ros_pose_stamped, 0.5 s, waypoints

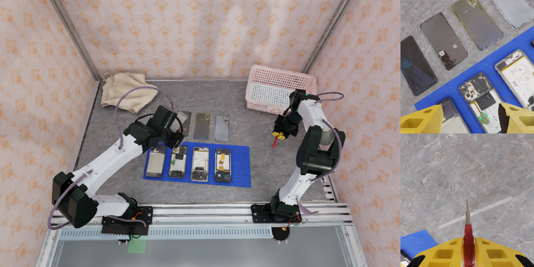R 326 -348 88, 1 15 -99, -51 -85 -14, 10. L 276 111 187, 51 -28 -82, -59 -80 -10, 47. Camera -166 27 945, 50 -2 -86, -1 -100 2
right_pose: {position: {x: 0.3260, y: -0.3475, z: 0.0883}, orientation: {x: -0.961, y: 0.265, z: 0.018, w: 0.075}}
right_gripper: {position: 0.0099}
left_pose: {position: {x: 0.2759, y: 0.1114, z: 0.1875}, orientation: {x: 0.900, y: -0.312, z: 0.300, w: 0.051}}
left_gripper: {position: 0.0472}

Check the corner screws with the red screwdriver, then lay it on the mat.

right_pose: {position: {x: 0.3307, y: -0.2195, z: 0.1045}, orientation: {x: -0.923, y: 0.328, z: 0.101, w: 0.173}}
right_gripper: {position: 0.0000}
left_pose: {position: {x: 0.2664, y: 0.0171, z: 0.2069}, orientation: {x: 0.852, y: -0.419, z: 0.311, w: 0.045}}
left_gripper: {position: 0.0461}
